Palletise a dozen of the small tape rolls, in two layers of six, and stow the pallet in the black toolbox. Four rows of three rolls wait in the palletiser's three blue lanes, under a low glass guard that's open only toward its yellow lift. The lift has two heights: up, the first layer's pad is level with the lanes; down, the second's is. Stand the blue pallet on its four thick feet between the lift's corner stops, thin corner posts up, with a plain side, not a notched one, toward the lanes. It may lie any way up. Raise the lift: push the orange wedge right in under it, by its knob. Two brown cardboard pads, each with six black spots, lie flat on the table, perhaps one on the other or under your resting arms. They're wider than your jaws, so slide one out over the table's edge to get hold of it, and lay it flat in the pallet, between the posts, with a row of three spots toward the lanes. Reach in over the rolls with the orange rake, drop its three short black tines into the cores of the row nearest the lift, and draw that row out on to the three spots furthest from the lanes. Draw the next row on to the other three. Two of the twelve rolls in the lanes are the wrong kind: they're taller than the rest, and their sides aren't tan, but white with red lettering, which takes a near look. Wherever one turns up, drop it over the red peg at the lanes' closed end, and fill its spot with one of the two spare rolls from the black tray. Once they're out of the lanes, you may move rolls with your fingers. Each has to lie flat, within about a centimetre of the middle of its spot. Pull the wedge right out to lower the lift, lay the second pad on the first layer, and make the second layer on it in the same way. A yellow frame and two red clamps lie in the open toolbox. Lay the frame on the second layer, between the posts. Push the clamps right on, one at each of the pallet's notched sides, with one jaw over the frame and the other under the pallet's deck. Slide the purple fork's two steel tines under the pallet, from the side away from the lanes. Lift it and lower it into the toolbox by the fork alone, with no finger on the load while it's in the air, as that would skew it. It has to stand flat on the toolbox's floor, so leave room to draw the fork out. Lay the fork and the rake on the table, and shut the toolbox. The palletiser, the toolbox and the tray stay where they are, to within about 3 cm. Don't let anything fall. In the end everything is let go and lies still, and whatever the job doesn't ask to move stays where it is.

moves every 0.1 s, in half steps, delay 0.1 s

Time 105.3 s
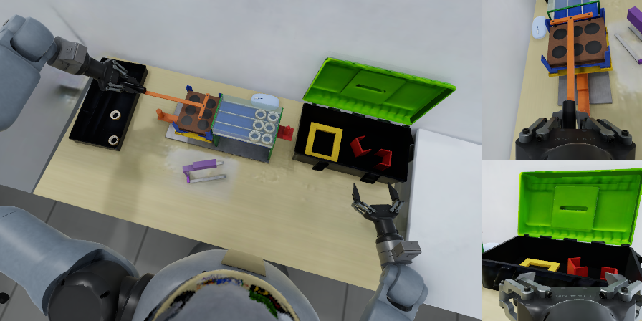C572 R598709302498526597600500502104e550690154 L419694372554584509475526407021e366616277

L509510495
L509512495
L507508496
L503504497
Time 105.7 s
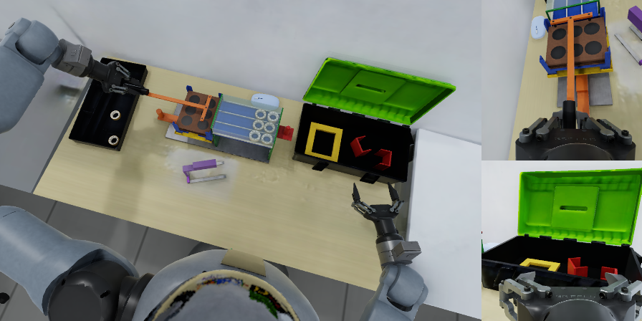C572 R598709302498526597600500502104e550690154 L420695371554584508475525407021e366616277

L503502497
L503502497
hold
hold
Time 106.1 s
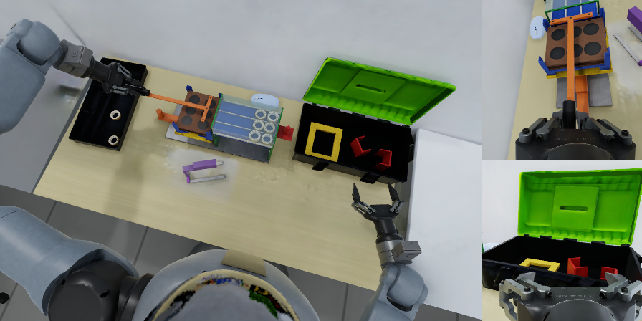C572 R598709302498526597600500502104e550690154 L421696371554584508475525407021e366616277

hold
L517502495502500501490
L536504489504500505490
L561498482
L573494480
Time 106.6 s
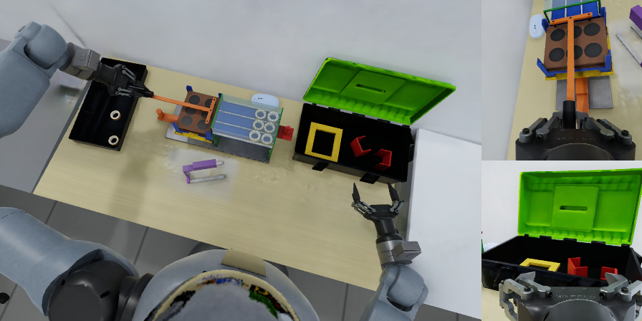C572 R598709302498526597600500502104e550690154 L425697370552585510475526407021e365616276

L546496486
L546496486501502496490
L561494486
L548496486
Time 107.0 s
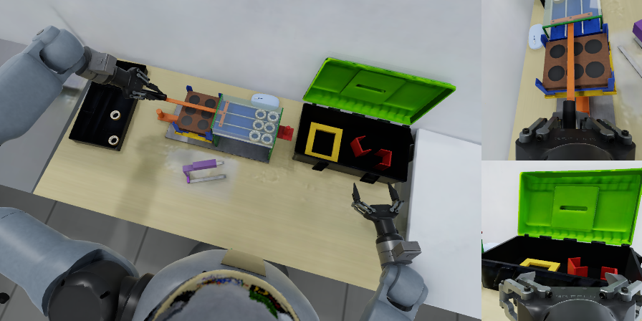C572 R598709302498526597600500502104e550690154 L436696367553584510475526407021e365616276

L552496486
L563496487
L558496485499506498490
L556496483
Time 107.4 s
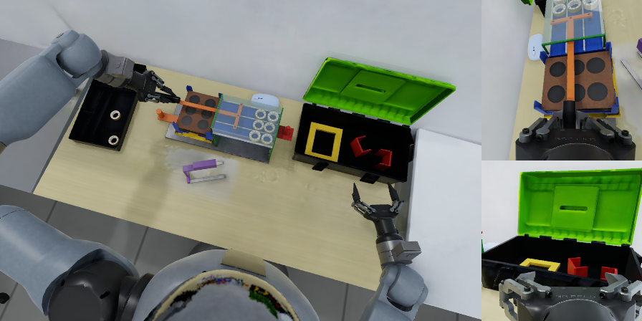C572 R598709302498526597600500502104e550690154 L447696364553584509475526407021e366616278

L562498486
L554498486
L544498487
L545500489
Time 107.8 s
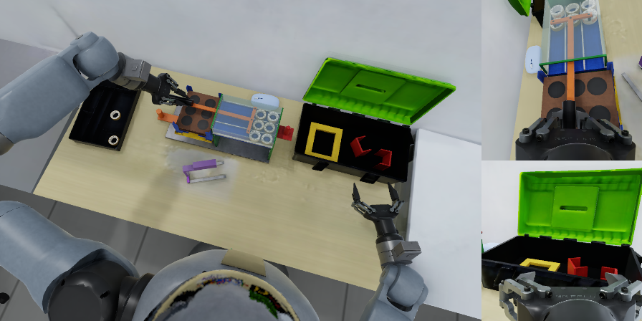C572 R598709302498526597600500502104e550690154 L457696362554584509474526407021e368615281

L534502490502502506490
L515504494503502511490
L500500500504502505490
L494496502
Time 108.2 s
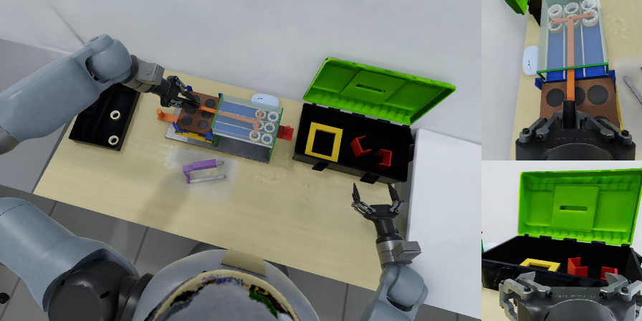C572 R598709302498526597600500502104e550690154 L462697360550586510472526407021e369614283

L469498509
L452498512
L436498517501496502490
L432498518
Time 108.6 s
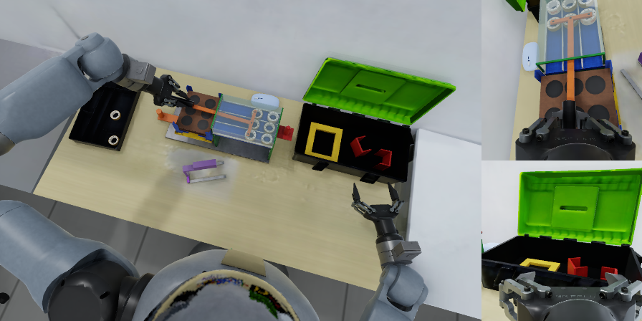C572 R598709302498526597600500502104e550690154 L455697362550586510472526408021e368615281

L431498521
L429498521
L427498522
L429498521
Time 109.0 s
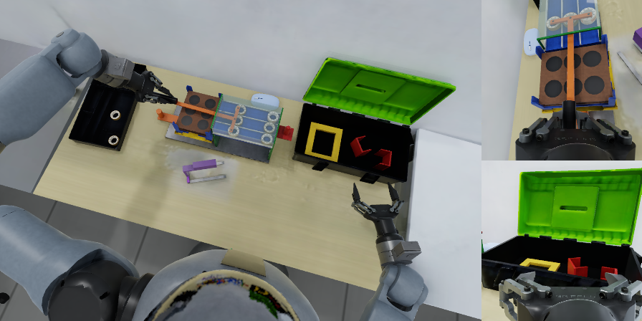C572 R598709302498526597600500502104e550690154 L441697365549586510472526408021e366615277

L429498521
L427498522
L427498522
L427500522
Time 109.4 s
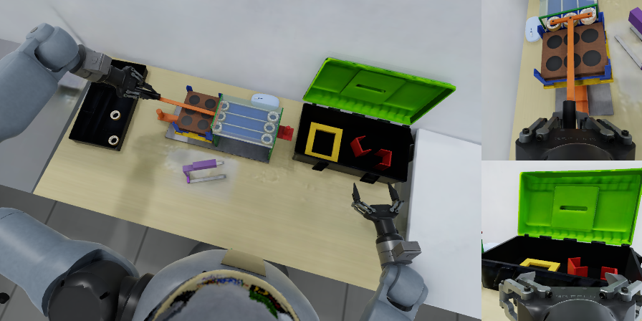C572 R598709302498526597600500502104e550690154 L428697369549586510472527408021e365616276

L427500522
L427500522
L433500520
L437502519
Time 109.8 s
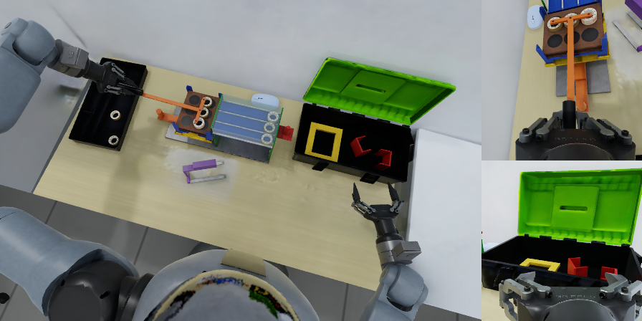C572 R598709302498526597600500502104e550690154 L413697373549586510472527408021e365616277

L452500514
L466500510
L487500506e506488507
L502500501499498498490e504486505
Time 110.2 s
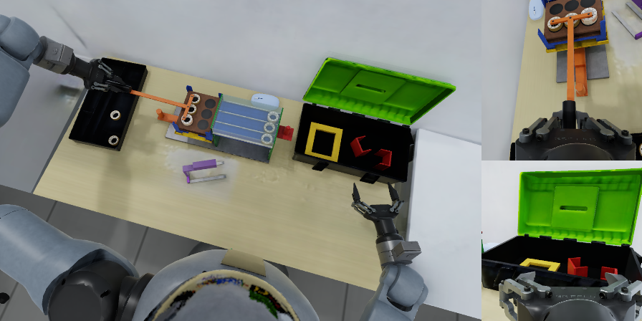C572 R598709302498526597600500502104e550690154 L405697375549586510473527407021e366616278

L532490495498500494490
L550486487497500490490
L541488490500502492490
L533494492
